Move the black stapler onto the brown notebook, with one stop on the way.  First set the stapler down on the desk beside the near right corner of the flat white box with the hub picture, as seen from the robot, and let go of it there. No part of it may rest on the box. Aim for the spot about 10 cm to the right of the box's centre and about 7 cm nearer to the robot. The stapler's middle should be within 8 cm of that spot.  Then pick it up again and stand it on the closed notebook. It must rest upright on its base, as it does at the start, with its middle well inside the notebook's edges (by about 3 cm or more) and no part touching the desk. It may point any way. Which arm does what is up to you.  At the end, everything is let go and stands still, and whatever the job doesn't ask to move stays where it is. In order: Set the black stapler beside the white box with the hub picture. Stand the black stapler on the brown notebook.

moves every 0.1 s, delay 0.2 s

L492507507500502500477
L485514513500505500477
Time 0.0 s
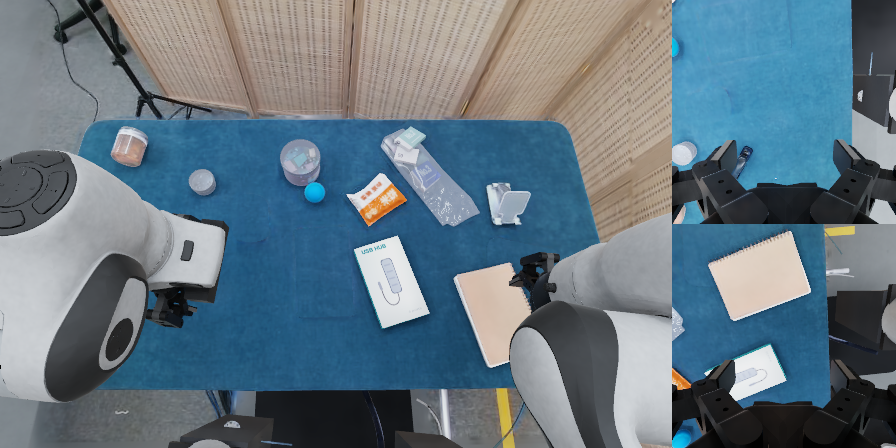C569 R572646268498600499490499401085e561559151 L450641281501600504490504401085e436559162

L478522520499506500480
L477523521499507500490
L481517518500506500500
L481516517500506500500
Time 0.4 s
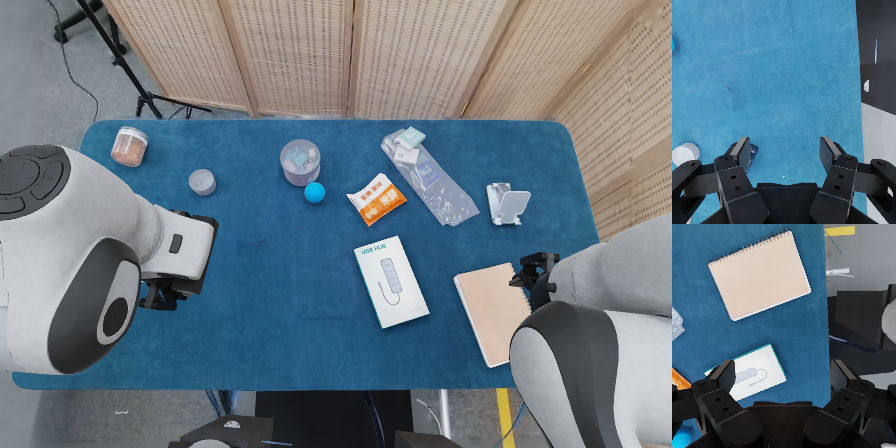C569 R572646268498600499490499401085e561559151 L444648286501600503483503402062e436557168

L480518518500506500500
L478521520499506500500
L477521521499506501500
L479519520500507501500
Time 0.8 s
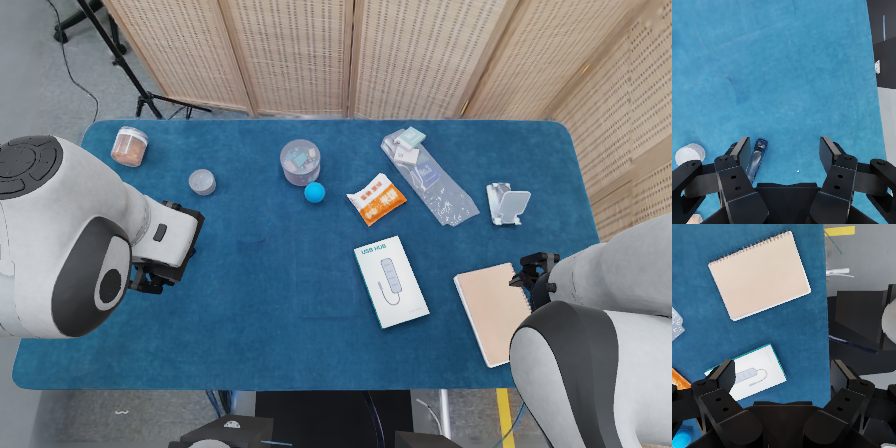C569 R572646268498600499490499401085e561559151 L436655293501600503474503403062e435554178

L479519519500506500500
L479522519500506500500
L479522520499506500500
L481522519499506500500
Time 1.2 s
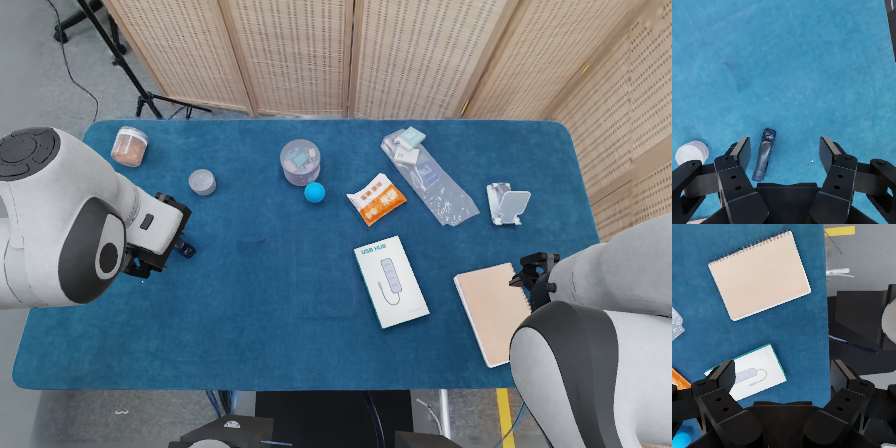C569 R572646268498600499490499401085e561559151 L428663300501600502466502406062e435551190

L481522518500506500500
L481523518500506500500
L482524517500506500500
L483527517499506500500
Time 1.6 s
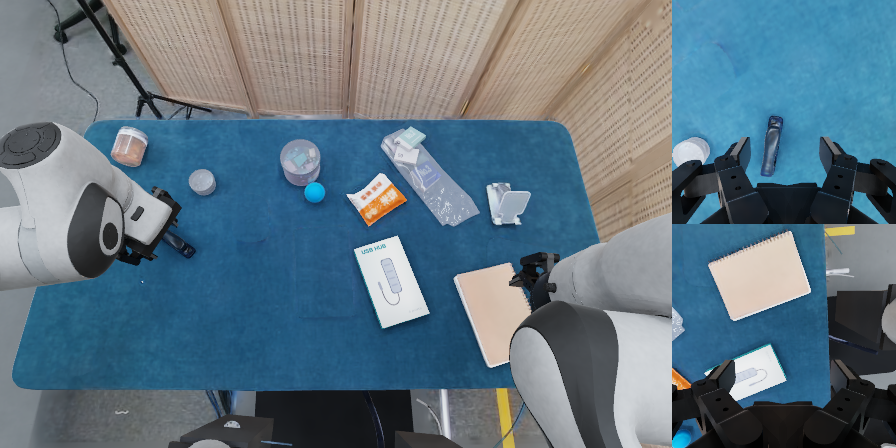C569 R572646268498600499490499401085e561559151 L419673308500600501457501410062e435552205

L487525514500506500500
L489523510500505500500
L491517509500504500500
L495514505
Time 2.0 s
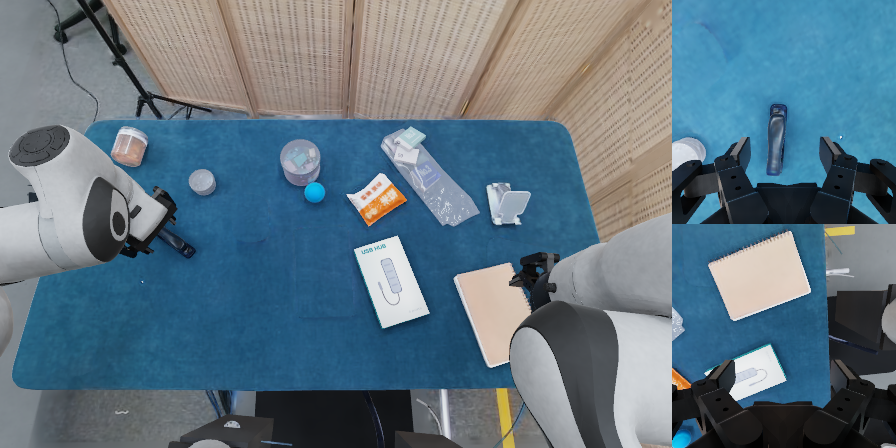C569 R572646268498600499490499401085e561559151 L413683313500600500449500414062e435554218

L498513504500502500500
L499512502
L499510501500501499500
L499508501500501499500
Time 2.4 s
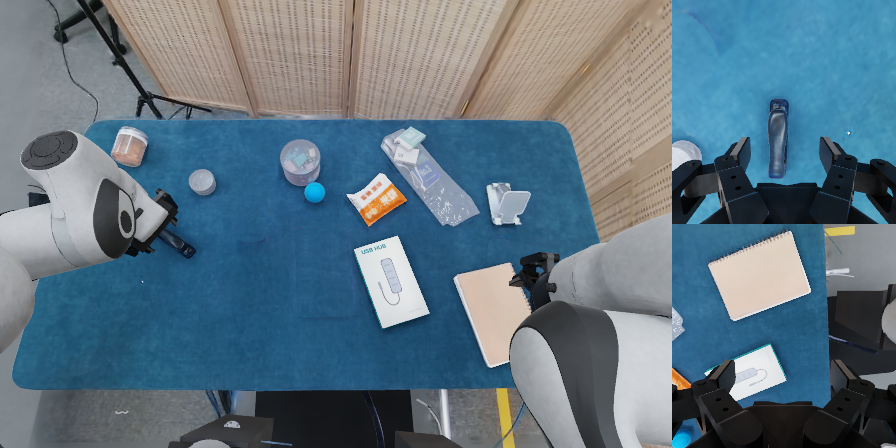C569 R572646268498600499490499401085e561559151 L411689315500600500446500416062e435556224

L499507502500502500500
L499508502
L500508502
L499505502
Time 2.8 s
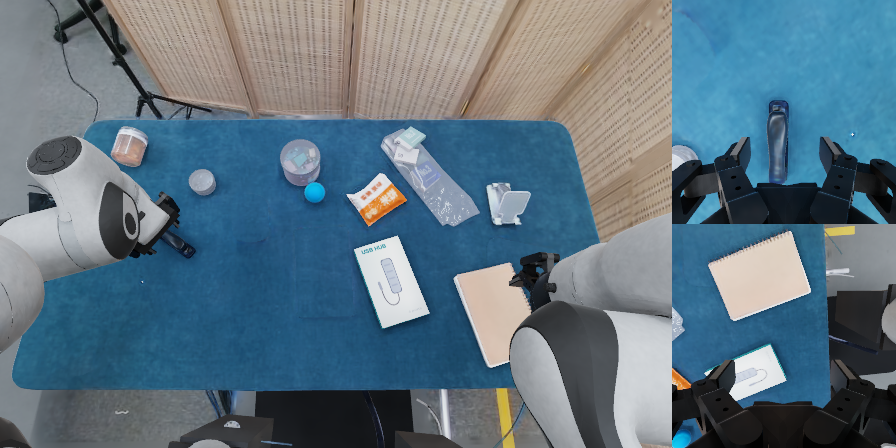C569 R572646268498600499490499401085e561559151 L411692315500600499444500417062e435557227

L500502502
hold
hold
hold
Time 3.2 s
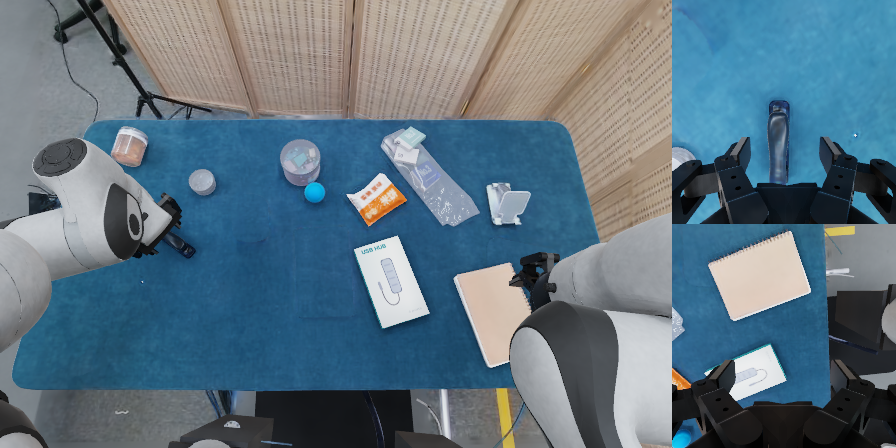C569 R572646268498600499490499401085e561559151 L411694315500600499444500417062e435557229

L500510503500500500492
L501519505500500500492
L501516504500500500495
L501513504
L500509503
L500514502
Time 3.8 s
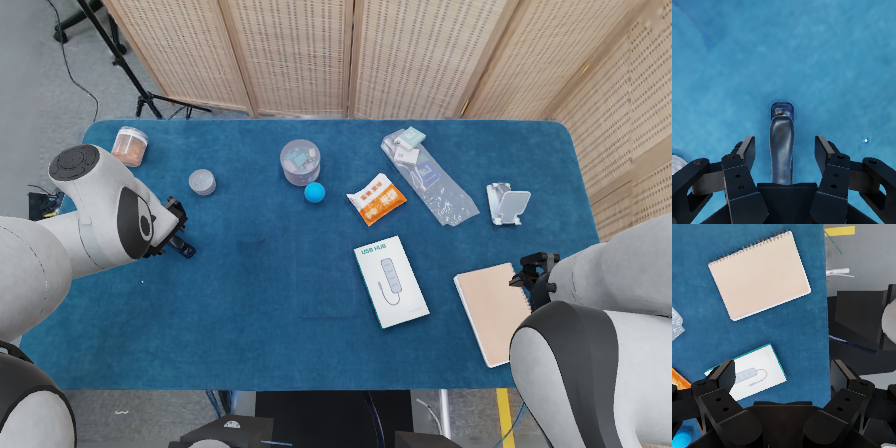C569 R572646268498600499490499401085e561559151 L411700317500600499444499417054e436560234

L500514502
L500507502
L500504501
L500506501
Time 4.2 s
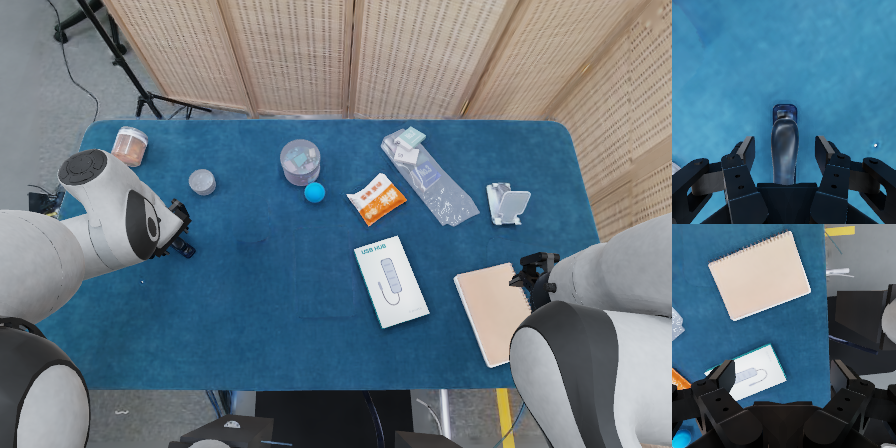C569 R572646268498600499490499401085e561559151 L411705317500600499444499417054e436562238

L500508501
L500508501
L500505501
L500502501501500500460
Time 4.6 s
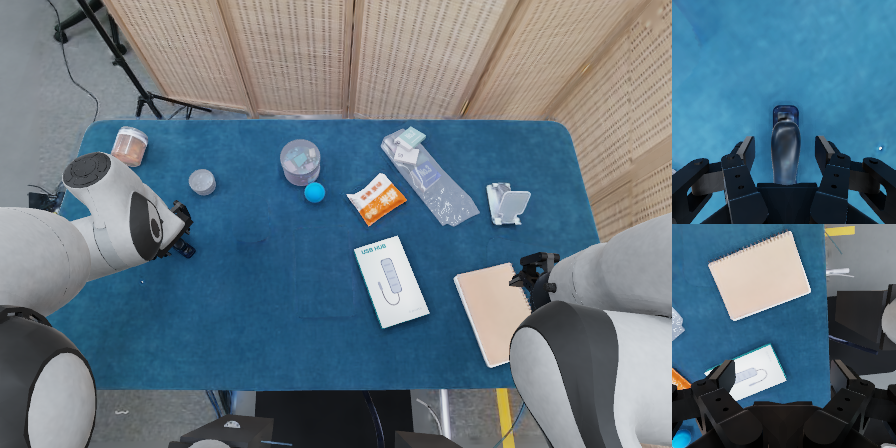C569 R572646268498600499490499401085e561559151 L411707317500600499444499417054e436563239

L500501501501500500460
L500500500500500500460
L500501499500500500460
L500500499500500500469
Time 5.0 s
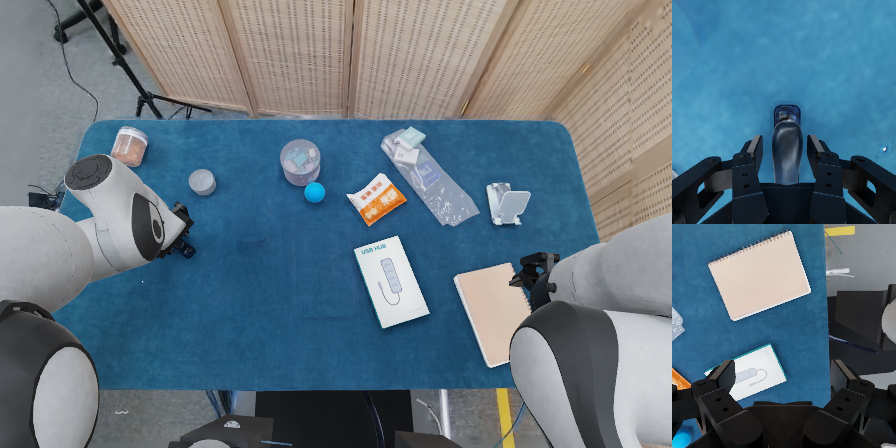C569 R572646268498600499490499401085e561559151 L411708318500600500444500417036e436563240

L500500500500500500474
L500500500500500500474
L500500500500500500474
R507500500 L500490500
R515500500 L500479500
R524500500 L510469497500498500490
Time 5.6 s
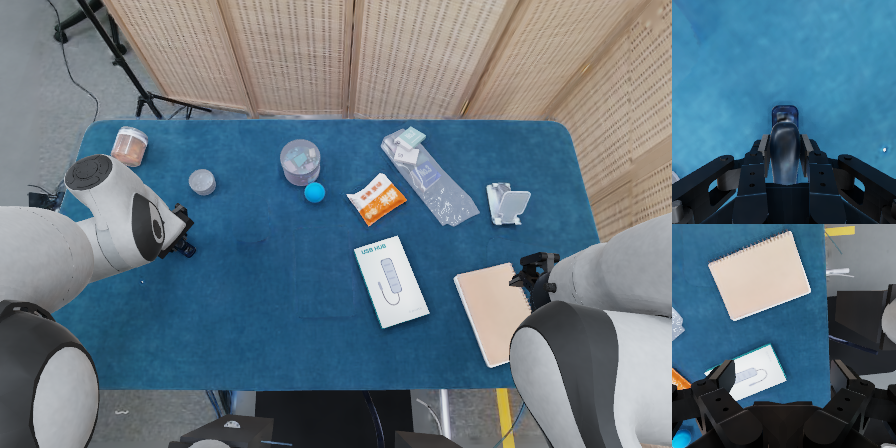C569 R572646268498600499490499401085e561559151 L411708318500600500444500417026e436563239

R526500501 L519468494500496500490
R518501501 L519480494499497500490
R520501501 L521490494499493501490
R524500501 L525494493500488501490
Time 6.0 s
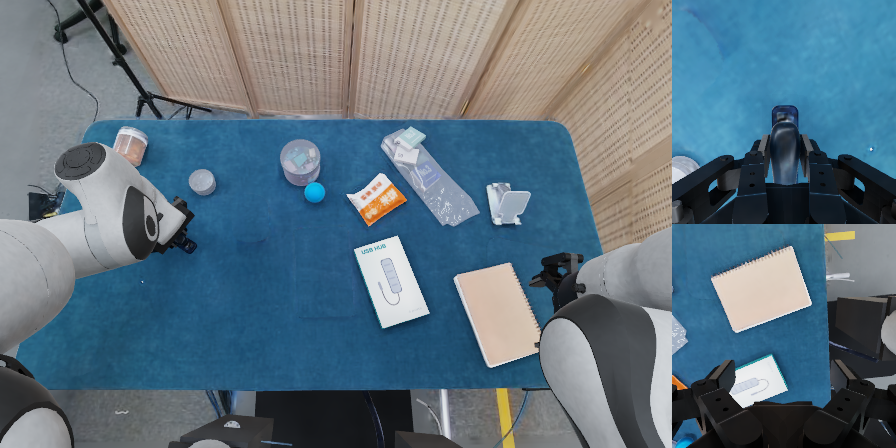C569 R581646268498600499489499401085e561558153 L416697317501600500446501416026e437558232

R529500501 L534492492500488501490
R528500501 L535493492500488500490
R527501501 L531497492500487500490
R528500501 L531499492500488500490
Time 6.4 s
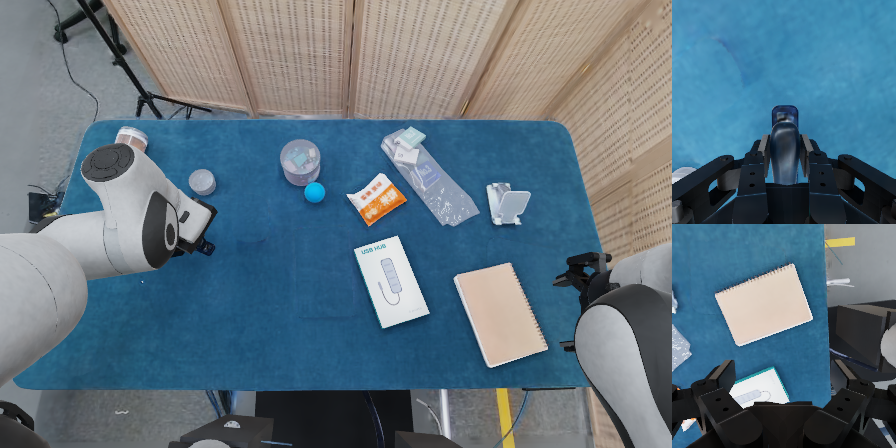C569 R590646268498600499489499401085e561557155 L428695314500600500460500408026e439556227

R528500501 L533499492501488501490
R527500501 L533498493500487501490
R527501500 L533498493500488501490
R527501500 L533498492500488500490
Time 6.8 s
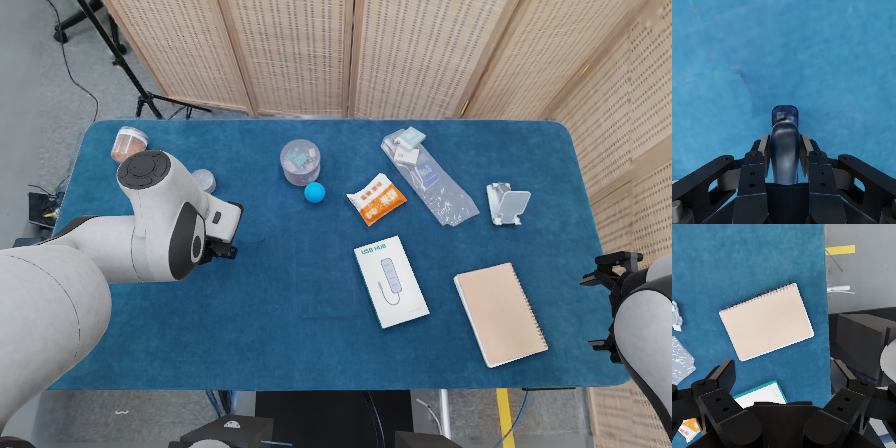C569 R601646268498600499490499401085e562556159 L441695311500600500479500402026e441555224

R527500501 L532497492500487500490
R526500501 L531498492500488500490
R523500501 L533498493501488500490
R520501500 L533498493501487501490
